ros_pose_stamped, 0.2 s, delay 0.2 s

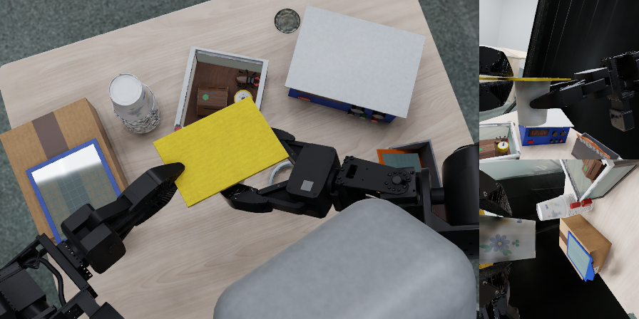R 307 24 285, 51 76 -41, -71 64 29, 64. L 305 89 335, 39 -90 -19, -33 5 -94, 4. Camera 157 50 1233, 15 -5 -99, -31 -95 0
right_pose: {position: {x: 0.3068, y: 0.0241, z: 0.2855}, orientation: {x: -0.268, y: 0.796, z: 0.329, w: 0.432}}
right_gripper: {position: 0.0640}
left_pose: {position: {x: 0.3053, y: 0.0890, z: 0.3346}, orientation: {x: -0.262, y: 0.724, z: -0.636, w: 0.042}}
left_gripper: {position: 0.0036}

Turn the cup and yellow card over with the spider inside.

right_pose: {position: {x: 0.3089, y: 0.0248, z: 0.2840}, orientation: {x: -0.320, y: 0.737, z: 0.274, w: 0.529}}
right_gripper: {position: 0.0599}
left_pose: {position: {x: 0.2943, y: 0.0909, z: 0.3233}, orientation: {x: -0.177, y: 0.700, z: -0.680, w: 0.129}}
left_gripper: {position: 0.0000}
